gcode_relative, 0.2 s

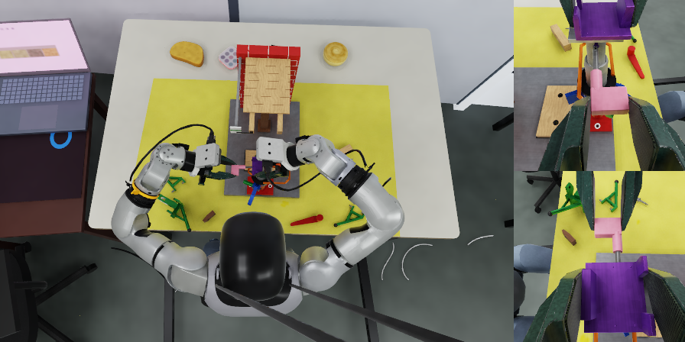R 253 -13 236, 1 73 -68, 100 0 1, 42. L 251 54 207, -3 -87 -48, -100 4 0, 26. Camera -5 0 1024, 30 -1 -96, 0 -100 1

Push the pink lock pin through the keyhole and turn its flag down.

T1 G91 G1 X0.0 Y0.0 Z0.0 A0.0 B0.0 C0.0 S0.0
T2 G91 G1 X-0.6 Y-4.1 Z0.0 A0.0 B0.0 C0.0 S0.0
